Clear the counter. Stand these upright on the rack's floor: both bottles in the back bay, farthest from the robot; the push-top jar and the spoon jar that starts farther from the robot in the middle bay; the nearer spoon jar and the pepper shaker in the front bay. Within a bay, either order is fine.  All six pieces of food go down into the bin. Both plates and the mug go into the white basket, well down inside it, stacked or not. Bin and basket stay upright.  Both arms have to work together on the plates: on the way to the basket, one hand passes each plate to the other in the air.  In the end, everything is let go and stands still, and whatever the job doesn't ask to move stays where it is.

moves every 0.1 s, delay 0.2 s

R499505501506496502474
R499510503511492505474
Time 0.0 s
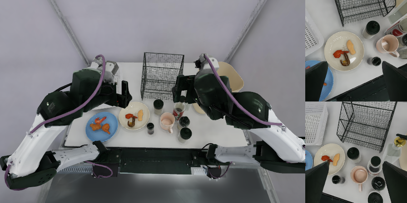C559 R526607335473536589596514523087 L464620336541554573590485460087

R505526502518487506481
R511526501525484509500
R514531501530481510500
R512531500532478510500
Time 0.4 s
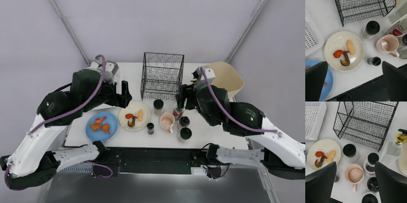C559 R529620334468533589595510530061 L464620336541554573590485460087

R510528502533479510500
R509526501533479508500
R503520505526484506500
R497513508519488504500
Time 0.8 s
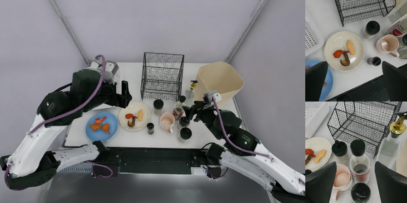C559 R540642334456512589590506544061 L464620336541554573590485460087

R488494505514490503500
R486485500511491503500
R490478499510494504500
R494480500508496503500
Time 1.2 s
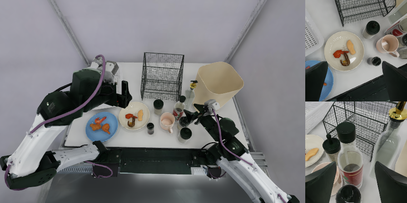C559 R542653337450502587587502550061 L464620336541554573590485460087

R496485500506497502500
R497487500505498502500
R498490501504499502500
R499492501503500501500
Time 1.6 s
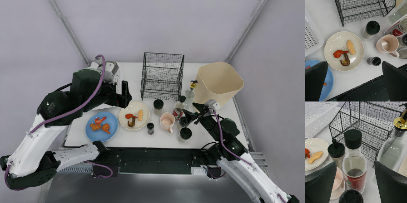C559 R541650337446497584584501554061 L464620336541554573590485460087

R500496501
hold
hold
hold
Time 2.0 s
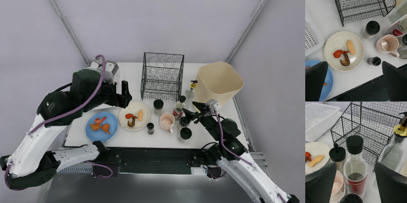C559 R540647337446493584584500554061 L464620336541554573590485460087

hold
R496498507501501501500
R492495515503501502500
R486498521503501502500
R483501525503501502500
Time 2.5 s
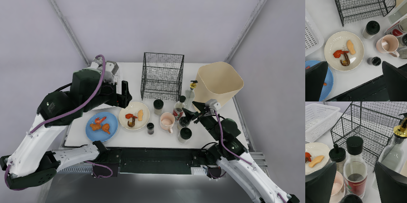C559 R540647338446493584584500554061 L464620336541554573590485460087

R484506522503501503500
R486506519504501503500
R490510514503501503500
R493511511502501502500
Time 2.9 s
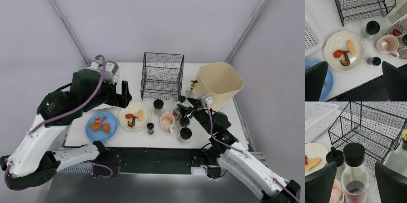C559 R535652345446496584584500554061 L464620336541554573590485460087

R497505506503501502500
R499499502503501502500
R501494500503501503500
R501494499503501502500
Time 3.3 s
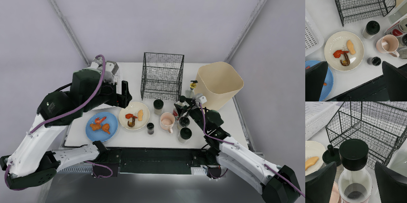C559 R532657349445498584584500555061 L464620336541554573590485460087

R501497499
R501498499
hold
hold
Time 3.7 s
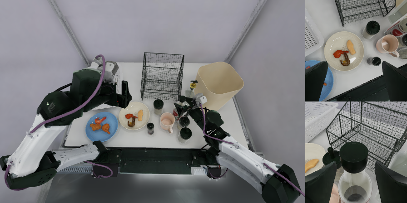C559 R532656349446495584584500554061 L464620336541554573590485460087

hold
hold
hold
hold
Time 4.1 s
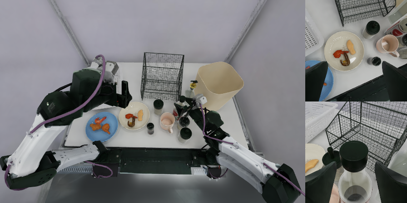C559 R532656349446495584584500554061 L464620336541554573590485460087

hold
R500500500499500500460 L500500500500500500480
R500500500499500500460 L500500500500500500480
R500500500500500500460 L500500500500500500485
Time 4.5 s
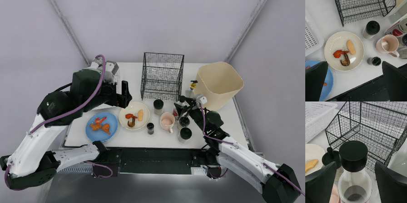C559 R532656349446495584584500554061 L464620336541554573590485460087

R500501500499500500473
R500501500499500500474
R500501500499500500474
hold
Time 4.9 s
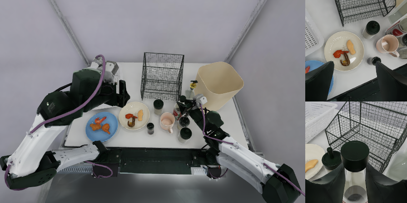C559 R532656349446495584584500554027 L464620336541554573590485460067

R502491503498499499490 L508509498502505500500
R504483507496499498490 L516518495503510500500
R507458515496503498490 L526537488504518501500
R508434523499508499490 L535545483506525501500
R499408527504514502490 L540552481508529500500
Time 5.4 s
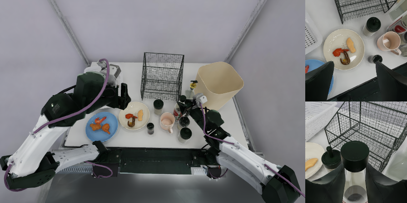C559 R533656350447499585585500553027 L465626334543556571589486457067

R492391528510519504490 L543553480509531500500
R483387528513523505490 L545552482510531499500
R476390526513524506490 L546552482510532498500
R477401537512526506490 L545550483510530498500
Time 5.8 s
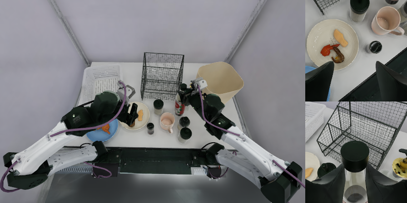C559 R530638357456505590590498544027 L473648327556560557575491435067

R480407546511526506490 L544548484510530497500
R484418558511526506490 L536539490508522497500
R487426563510525506490 L528534497506515498500
R485430564510524505490 L520517502505508497500
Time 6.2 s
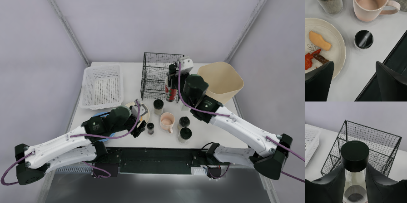C559 R516617369472501596596494528027 L482671320567562541555497416067

R484433564509523504490 L516502503505505496500
R488436564510520505490 L513492502505504495500
R492440562509517506490 L511491502504503495500
R503454552509512506490 L508494501503503497500
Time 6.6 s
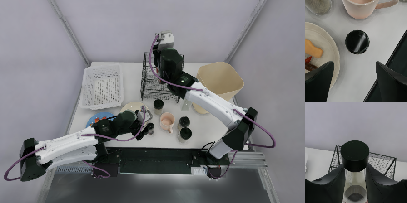C559 R505604391492497600599492508027 L486679319569562537549499413067

R510464543508507506490 L507495501503503497500
R517481536507504505490 L505497500502502498500
R517487537507502505490 L504499499
R516489535508501506490 L501501499
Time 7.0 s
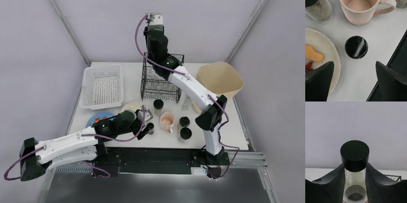C559 R501599409504494600600494496027 L487677320571559538548500412067

R512489531508500506490 L500503499
R508479518509498506490 L499503500
R504467506510497507490 L499502500
R501467500509496507490
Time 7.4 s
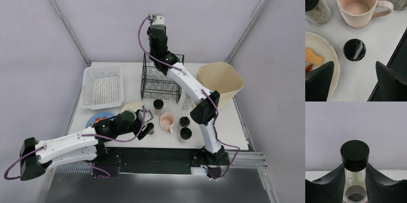C559 R505607421509496599599491490027 L488677320572558538546500411067

R501467499509497507490
R502467498509497506490
R503467498509497506490
R503469497508498506490
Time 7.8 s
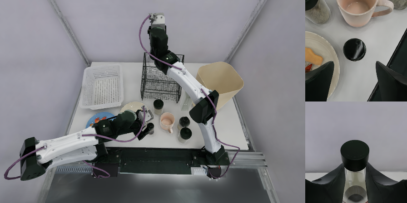C559 R505607422508495600599492491027 L488677320572558537546500411067

R504472498508499506490
R505477498507500505490
R504487499504500503490
R502495499
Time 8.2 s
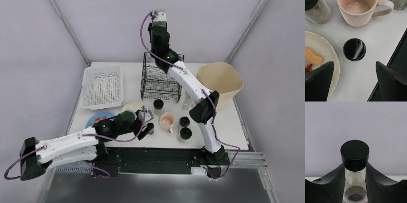C559 R505602422507492599600495493027 L488677320572558537546500411067

R501499498
R500499498
R500499498
R500499498
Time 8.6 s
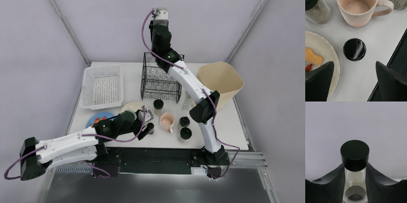C559 R506599422507488599600498493027 L488677320572558537546500411067

R500499498
R500499498
R500499498
R500499498
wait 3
R500499498
R500498498
R500498498
R501498499
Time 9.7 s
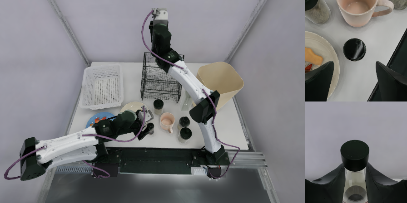C559 R506600422507489599600497493027 L488677320572558537546500411067

R500499502503499502490 L507501504500501499500
R500501506505499503490 L514503508501501498500
R500508507504499504490 L519509511
R501514509504500504490 L523510513502501496500
R503518508503500503490 L519511511502501495500
R505518507503501504490 L515513509503501495500
R506519506503501505490 L510514506502500496500
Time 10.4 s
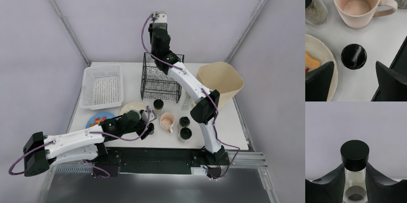C559 R505604423505489599600497494027 L492682321570561536546500411067

R506518505504501506490 L507515505502500497500
R506523504503501506490 L506508504502500497500
R505528505503501506490 L506501504502500497500
R505533506502501505490 L506495505502500496500
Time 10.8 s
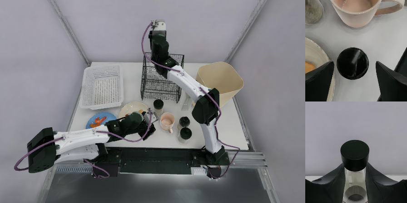C559 R505614425506491599600497494027 L493689322570562536546499411067

R505536507502501505490 L506494505502500496500
R506538507501501505490 L505495504502500497500
R506538507502501505490 L505496504502500497500
R506536507502501505490 L504497503
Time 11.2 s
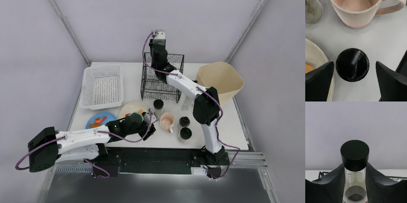C559 R505626425505493600600497494027 L493689322571561536546499411067

R505536506502501504490 L502499502
R505535506500501502490
R504538506499501501490
R504531506
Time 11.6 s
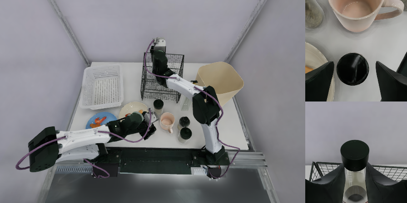C559 R506636426505494600600498494027 L495688323572559537546499411067

R504526506
R503522506
R503520506
R503521507
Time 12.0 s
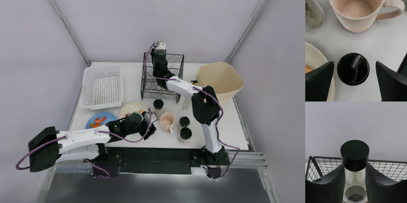C559 R506640425505494600600498495027 L495689323572558537546499411067

R503522506
R502522506
R501521505
R500517504
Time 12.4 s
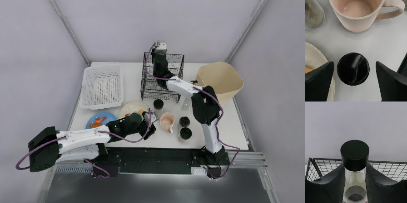C559 R507640426506493600600499494027 L494689323572559537546500411067

R499510502
hold
R501495499
R501495499
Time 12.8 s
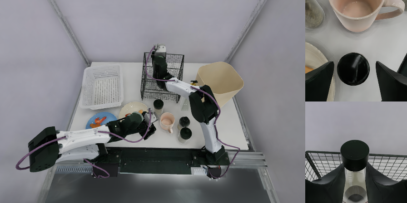C559 R507646427506496600600498494027 L494689323572559537546500411067

R501495499
R501495499
R501495499
R500495499
R500495499
R500495499
R500495499
R500495499
R500495499
R500496499
R500496499
R500496499
R500496499500500500524 L500500500500500500460
R500496499500500500524 L500500500500500500460
R500496499500500500523 L500500500500500500460
L500500500500500500460
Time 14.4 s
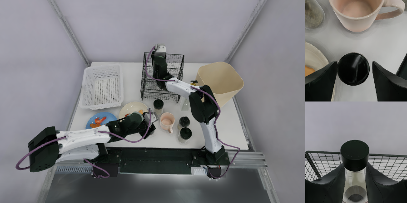C559 R507645427506495600600499494038 L494689323572559537546500411049

R499512501496500497500 L500500500500500500460
R499520502495500496500 L500500500500500500460
R499521502495500496500
R499517489495501496500
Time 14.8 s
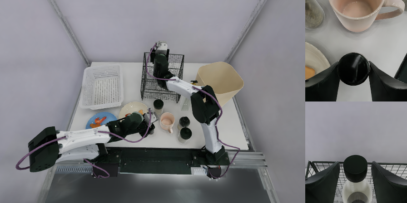C559 R507639427506491599600502494050 L494689323572559537546500411042

R500512477496502497500
R500507463496502497500
R501496454498502498500
R506483442
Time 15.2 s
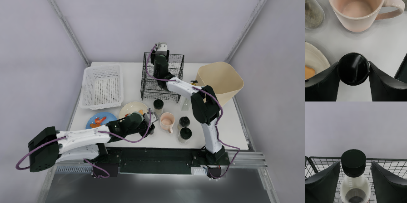C559 R508643425507494600600500493050 L494689323572559537546500411042

R515480436502501501500
R531489429 L496489499499499503490
R540498426501502502500 L493479498498499505490
R546507424500502500500 L491459507498493504490
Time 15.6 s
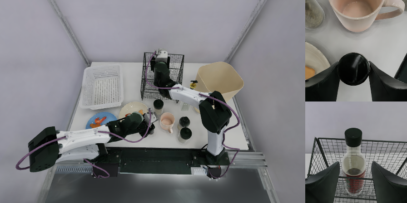C559 R508639407505495600600498495050 L494689323572559537546500411042

R546511423499501499500 L492440517500486502490
R545513423 L491428538503472498490
R544516424498501498500 L487426554504460498490
R546518429498499497500 L482433564503452498490
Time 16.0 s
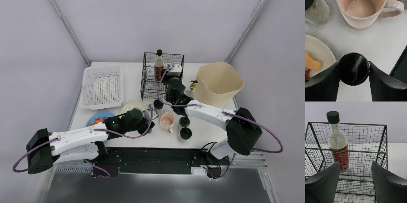C559 R522638382505495600600499495050 L492680324567563539550500413042

R550522434496497495500 L480439569501449500490
R554524451496496494500 L484447572501448500490
R554524467496495494500 L487449574502447500490
R541533492496498492500 L495456574503452499490
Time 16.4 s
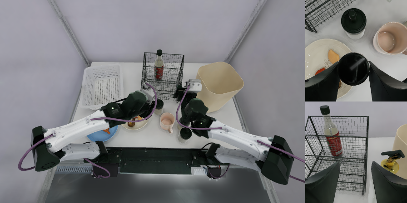C559 R537635358501491600600504499050 L491659343547561564580502440042

R527544511494499491500 L499463572503457498490
R505546517491498489500 L501476561504471497490
R494539512492495491500 L502485551504482496490
R489524506494494495500 L499497545504490497490
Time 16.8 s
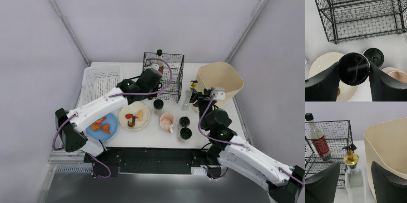C559 R553634352505486599600508497050 L493649363520562576596502473042

R491520503496495496500 L502500548505494497490
R492520502496497496500 L504502546505496497490
R494520502496498496500 L506501543505497497490
R495518502496498497500 L508493529506499497490
